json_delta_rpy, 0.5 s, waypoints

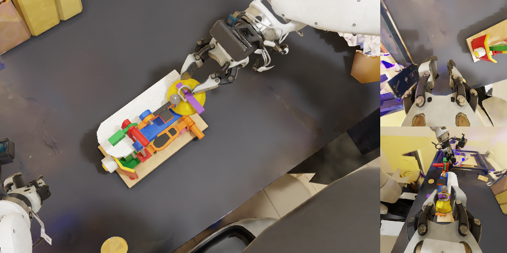R 439 -111 289, -6 98 -20, 100 8 6, 29. L 476 246 177, 47 -17 -87, -34 -94 0, 22. Camera 208 46 1001, 22 -15 -96, -56 -83 0

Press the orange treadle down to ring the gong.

{"right": {"position": {"x": -0.1, "y": 0.0, "z": 0.6}, "rotation": {"roll": 0.1, "pitch": 0.2, "yaw": 0.0}, "grip": 0.23}, "left": {"position": {"x": -18.0, "y": 0.2, "z": 25.0}, "grip": 0.00}}
